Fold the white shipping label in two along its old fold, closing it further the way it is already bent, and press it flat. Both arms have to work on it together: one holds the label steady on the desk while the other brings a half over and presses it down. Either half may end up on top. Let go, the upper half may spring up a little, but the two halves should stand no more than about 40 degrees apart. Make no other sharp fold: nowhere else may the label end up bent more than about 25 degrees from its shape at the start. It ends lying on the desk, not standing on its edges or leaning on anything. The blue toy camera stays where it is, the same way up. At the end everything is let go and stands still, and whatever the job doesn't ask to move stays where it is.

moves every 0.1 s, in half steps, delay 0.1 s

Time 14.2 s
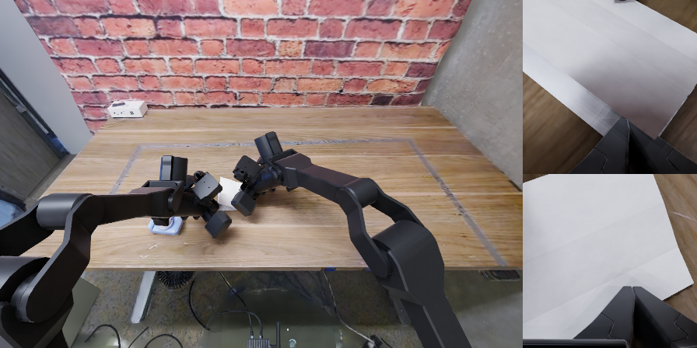C546 R486635359439572532541494591000 L472635345541576551567513427000

R503510493
R500508490
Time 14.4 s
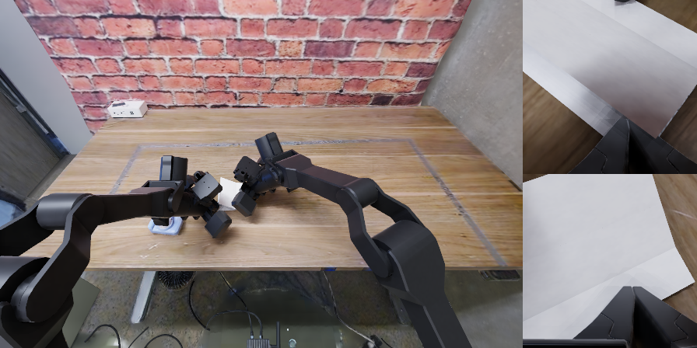C546 R486635359439572532541494591000 L472635345541576551567513427000

R502506489 L500504497
R502506489 L499504498
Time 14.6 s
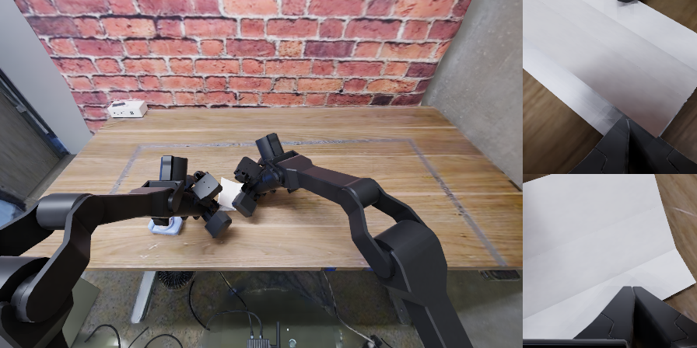C546 R486635358439572532541494591000 L472635345541576551567513427000

R500508490
R498506494
